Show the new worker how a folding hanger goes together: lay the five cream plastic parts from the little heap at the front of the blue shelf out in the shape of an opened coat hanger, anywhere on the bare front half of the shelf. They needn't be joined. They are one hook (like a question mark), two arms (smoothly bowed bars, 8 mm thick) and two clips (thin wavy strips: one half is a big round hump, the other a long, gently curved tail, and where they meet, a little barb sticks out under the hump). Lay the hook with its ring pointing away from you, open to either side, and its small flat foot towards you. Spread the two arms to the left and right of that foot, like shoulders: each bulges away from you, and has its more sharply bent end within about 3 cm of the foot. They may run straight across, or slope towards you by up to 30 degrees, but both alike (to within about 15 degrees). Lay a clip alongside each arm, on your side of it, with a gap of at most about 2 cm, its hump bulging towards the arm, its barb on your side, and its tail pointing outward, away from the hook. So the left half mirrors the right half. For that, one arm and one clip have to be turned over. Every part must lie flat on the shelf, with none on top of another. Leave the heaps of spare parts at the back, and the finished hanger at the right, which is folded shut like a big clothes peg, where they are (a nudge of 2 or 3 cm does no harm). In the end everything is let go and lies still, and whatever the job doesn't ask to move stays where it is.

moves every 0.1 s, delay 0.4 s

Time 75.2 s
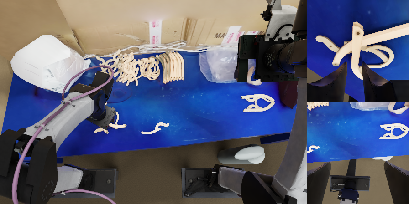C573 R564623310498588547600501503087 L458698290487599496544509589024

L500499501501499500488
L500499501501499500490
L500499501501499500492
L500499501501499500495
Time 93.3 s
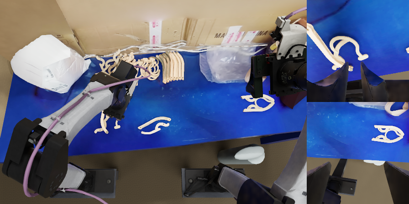C573 R580631307493587549599502511087 L465692296494600505592507462019

R509506499496501497500
R506507497496501497500
R506505496497501497500
R506502497498501497500
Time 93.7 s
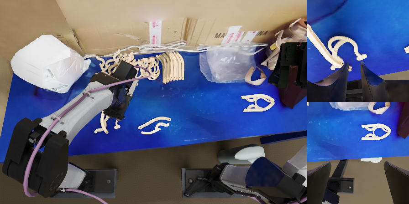C573 R588626308495587549600504504087 L466692296496600504592505462019

R506500498499501497500
R506500498499501497500
R506500498499501497500
R506499498499501497500
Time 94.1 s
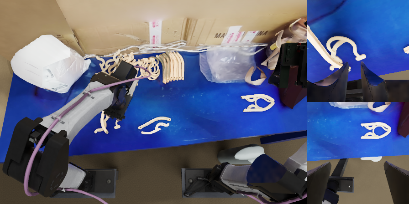C573 R589628308494588547600504504087 L466692296496600503593505463019

R506499498499501497500
R505499498500501497500
R505498498500501497500
R504498498500501497500
R504498498500501497500
R504498498
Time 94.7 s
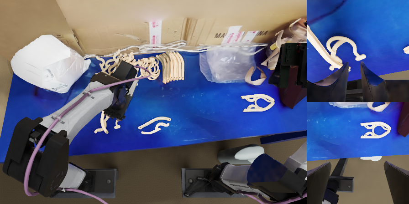C573 R589628308495588547600504504087 L466692296496600503593505463019

R504498498
R504498498
R503498498
R502498498
R501498498
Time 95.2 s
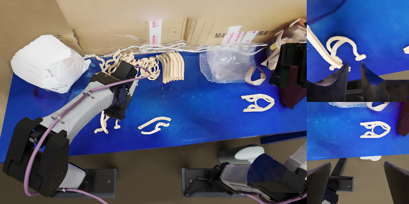C573 R589628308495588546600503503087 L466692296496600503593505463019

R501498499
R501498499
R500498499
R500498499
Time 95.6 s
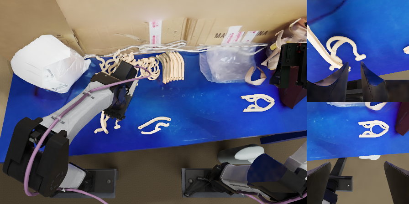C573 R590629308497589546600502503087 L466692296496600503593505463019

R500498499
R500497499
R500498499
R500498499
R500498499 L500504501
R500498499 L500510501501501500500
R500497499 L499515499
R500498499 L496518495498501500500
R500498499 L495518493497501501500
R500498499 L496515493
R500498499 L496511493
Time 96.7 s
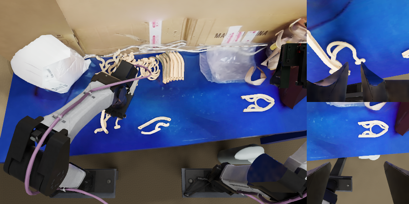C573 R590629308497589546600502503087 L467694298498600507593505463019

R500498499 L496509494
R499498499 L497506494
R499498499 L497505494
R500498499 L497504494
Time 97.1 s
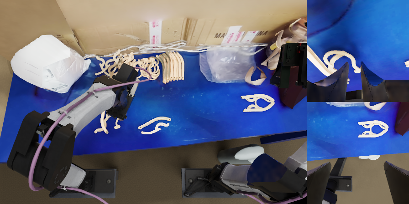C573 R590629308497589546600502503087 L467699298497600506593505463019

R500498499 L497503494
R500498499 L496503494
R499498499 L496503494
R499498499 L497503494
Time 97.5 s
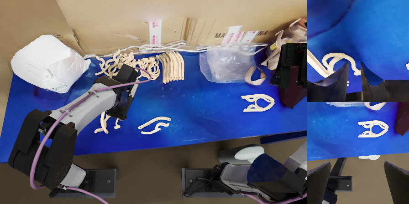C573 R590628308497589546600502503087 L467699298497600506593505463019

R499498499 L497503494
R500498499 L496503494
R500498499 L496503494
R500498499 L497503494
R499498499 L497503494
R499498499 L497503494
R499498499 L494505490497502500500
L493508487496502501500
L494506490497502500500
L495504493
L497502496499500500500
L499500499
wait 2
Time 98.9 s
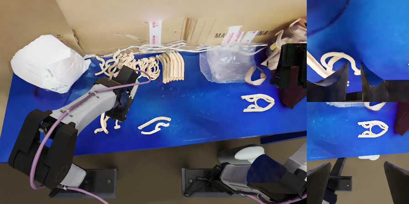C573 R590628308497588547600501503087 L467700296497600504592504462019

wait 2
L499500500500500500494
L499500500500500500494
L498500500500500500491
L498500500500500500493
L498500500500500500495
L498500500500499500495
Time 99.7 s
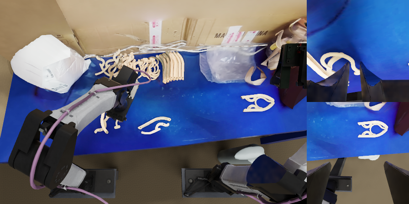C573 R590628308497588547600501503087 L467700296497600504592504461014

hold
hold
L501487506504500499504
L504473513507500497500
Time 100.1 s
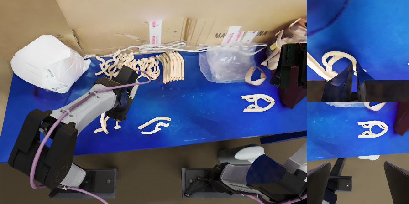C573 R590628308497588547600501503087 L467700296497600504592504461005

L504464513507500497500
L505457514508500497500
L503454510507500497500
L501453506505500498500
L501460507506500498500
L502468508506500498500
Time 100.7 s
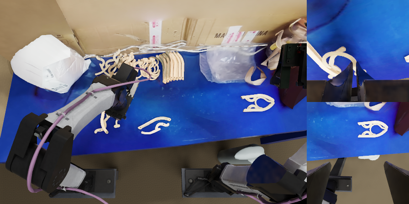C573 R590628308497588547600501503087 L467693298498600506592504462005

L499489501502500500500
L497505496498500501500
L496506495
L496505495497500502500
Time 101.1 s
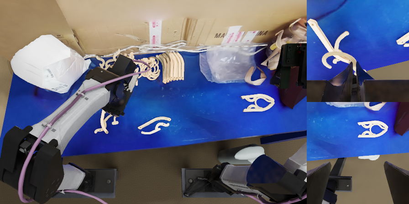C573 R590628308497588547600501503087 L467683298499600507592504462005

L497503497
L497502498
L498500498
L498500498
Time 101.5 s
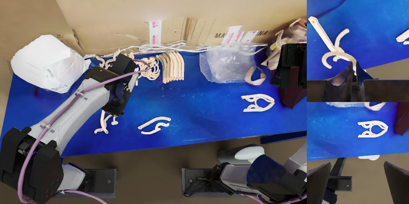C573 R590628308497588547600501503087 L467683297498600505592504462005

L498500498
L498500498
L498500498
L498500498
L498500498
L498500498
L498500499
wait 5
L513495503501500499500
L528490507503500498500
L552490511503502498500
L571492515502504497500
L582496514501507498500
L586497513500509498500
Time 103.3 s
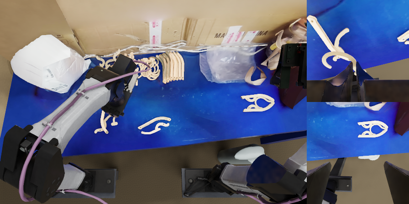C573 R590628308497588547600501503087 L468684296497600503592504462005

L588497512500510497500
L588496512500511497500
L581501510499509497500
L576506509500508496500
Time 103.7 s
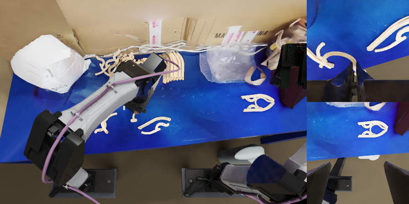C573 R590628308497588547600501503087 L492683300497600503587504452005

L560518507501505496500
L548528506502503495500
L522535503499501499500
L505538502498500500500
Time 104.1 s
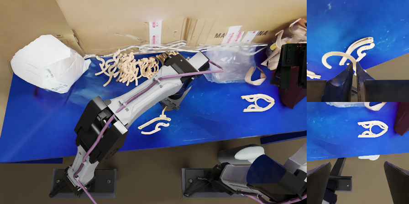C573 R590628308497588547600501503087 L517683304498600502581503441005

L501529499
L501522496
L503513498
L504509499
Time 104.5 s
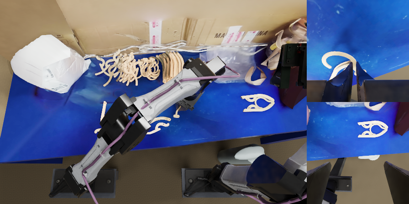C573 R590628308497588547600501503087 L526694305499600502579502439005

L504507499
L504507499
L504507499
L504507499
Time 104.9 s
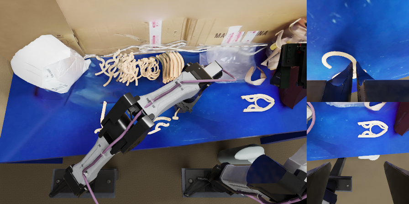C573 R590628308497588547600501503087 L525698304498600501579502439005

L504507499
L504507499
L502506498
L502503498
L502501499
L503501499
L502501499
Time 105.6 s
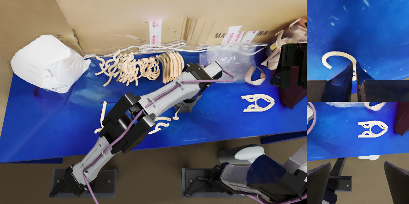C573 R590628308497588547600501503087 L525699304498600501579502439005

L502501500
L502501500
L502501499
L502501499
L502501500
L502501500
L503501500
L503501500500501500514
L503501500500501500509
L503500500500500500505
L503499500
L503498501
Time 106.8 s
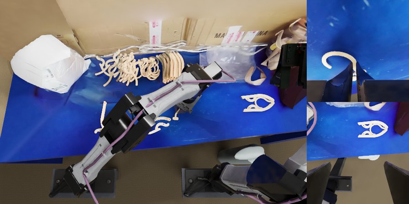C573 R590628308497588547600501503087 L525700304498600500579502439008

L503498500
L503498500
L507476503503501497500
L510454506505501494500
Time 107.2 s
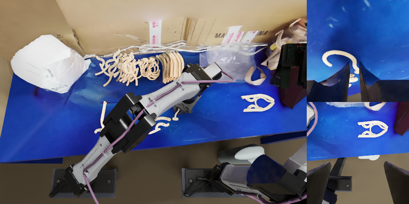C573 R590628308497588547600501503087 L525700304497600500579502439014

L496440506507498496510
L482433504508495498510
L458441502512490495506
L440456503515486491500
L424473500516481491500
L420482497516478492500
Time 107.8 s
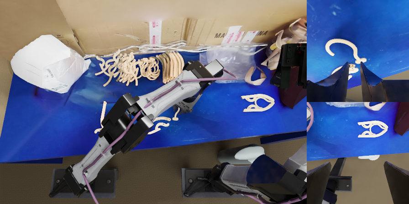C573 R590628308497588547600501503087 L523691303496600499579502439024

L419487493516477494500
L421489493517476495500
L421489494518478497500
L420490494518480499500
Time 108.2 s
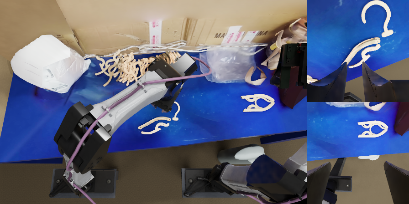C573 R590628308497588547600501503087 L500683302506599513589500454024

L426494494515485499500
L432497494511490499500
L449513499505497500500
L466526503500502501500
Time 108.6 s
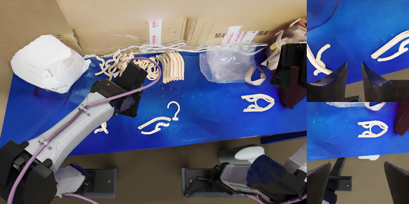C573 R590628308497588547600501503087 L472682299507595530598499479024

L485527504499505501500
L495522503498505500500
L500508503501504500500
L501500503502502499500
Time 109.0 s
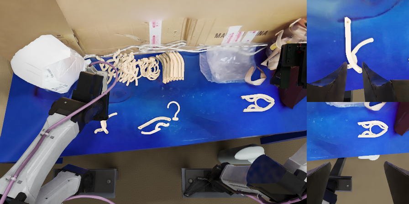C573 R590628308497588547600501503087 L452686300503593538600500492024

L501497503
L501496503
L500496503
L500496503
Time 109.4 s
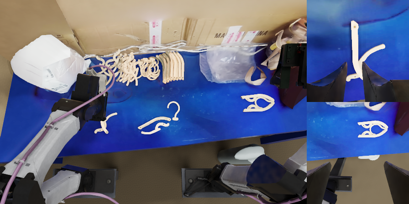C573 R590628308497588547600501503087 L451692300503594535599501489024

L500496503
L500496503
L500496503
L500496503
L500496504
L501496503
L501496502
L501496502
L501496502
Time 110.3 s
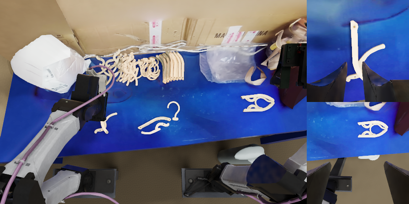C573 R590628308497588547600501503087 L451693300504594535599500489024

L501501505
L501506507
L501509505
L500512501
L500509500
L500506500
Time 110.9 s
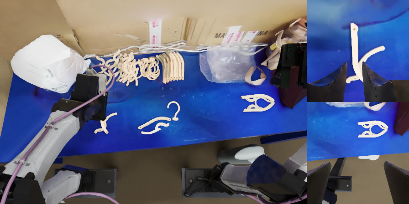C573 R590628308497588547600501503087 L451692302505592538599500489024

L500503499
L500503499
L500503499
L499503499
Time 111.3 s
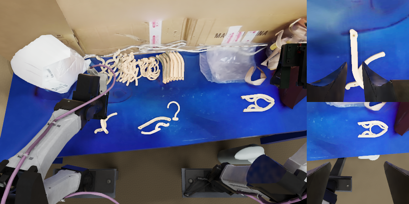C573 R590628308497588547600501503087 L452695303505592538599500489024

L500503499
L500503499
L500502499
L500502499
L500502499
L500503499
L500502499
L500506500
L500510501498500501500
L500512501
L500512501
L500508501
L499506500
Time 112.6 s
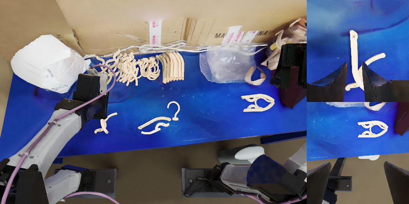C573 R590628308497588547600501503087 L452696303505592538599500489024

L499503500
L500501500500500501500
hold
hold
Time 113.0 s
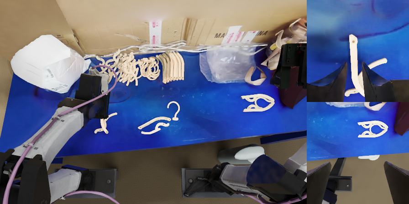C573 R590628308497588547600501503087 L452698304504593537599500489024

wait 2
L500500500500500500494
L500500500500500500494
L500500500500500500489
L500500500500500500490
L500500500500500500492
L500500500500500500495
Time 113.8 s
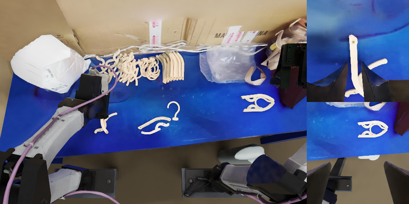C573 R590628308497588547600501503087 L452699304504593537599500488019

L500500500500500500495
L500500500500500500495
L501487507504500500504
L502473514507500499500
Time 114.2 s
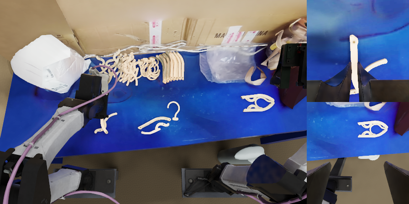C573 R590628308497588547600501503087 L452699304504593537599500488008

L502463513507500499500
L502456513507500499500
L502453511506500499500
L501451508505500499500
L501457509505500499500
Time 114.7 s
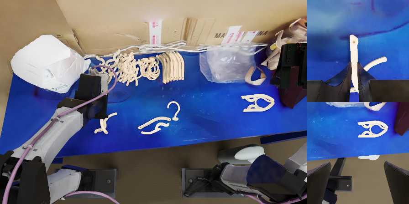C573 R590628308497588547600501503087 L452695304505593537599500488008

L501464510506500500500
L500487504501500500500
L499505497497500501500
L500506497497501501500
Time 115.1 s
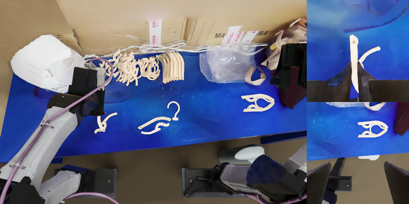C573 R590628308497588547600501503087 L452683304505592539599500488008

L500505497497500501500
L500502498
hold
hold
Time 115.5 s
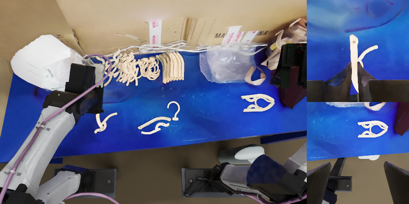C573 R590628308497588547600501503087 L452682304505592538599500488008

hold
hold
hold
hold
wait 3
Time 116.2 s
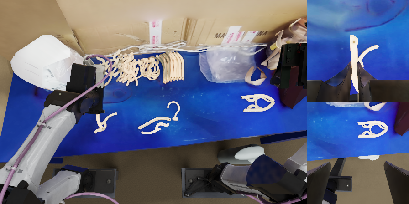C573 R590628308497588547600501503087 L452682304505593538599500488008

hold
hold
L510493506503500501500
L521486512506500502500
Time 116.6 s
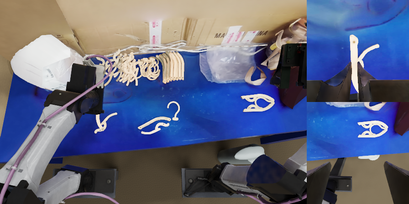C573 R590628308497588547600501503087 L451683304504593537599500489008

L543487510505506501500
L559487509504511500500
L573492502501522498500
L580493497499532496500
L578494495498539497500
L575494493498545498500
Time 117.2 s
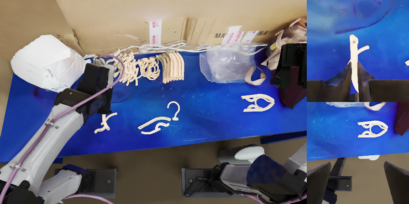C573 R590628308497588547600501503087 L463681304505592539598503479008

L572494492499549498500
L571494493500552497500
L571493494500555496500
L572493493501556495500
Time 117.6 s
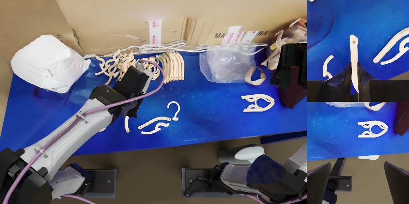C573 R590628308497588547600501503087 L487681302518593531583503444008

L574493492501556494500
L576493491501556493500
L577494492501553492500
L578494491501550491500
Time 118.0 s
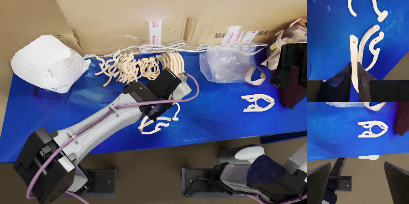C573 R590628308497588547600501503087 L509682299529594516544502410008

L574498491501541491500
L571502491501534490500
L557513493500524491500
L546522495500517492500
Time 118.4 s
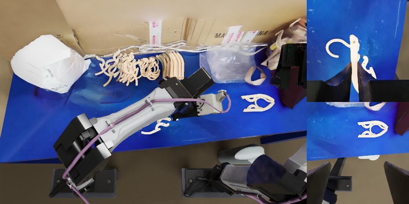C573 R590628308497588547600501503087 L531682296534594497492500400008

L522531498498509495500
L505536501497504498500
L498528499496502499500
L498524495496502500500
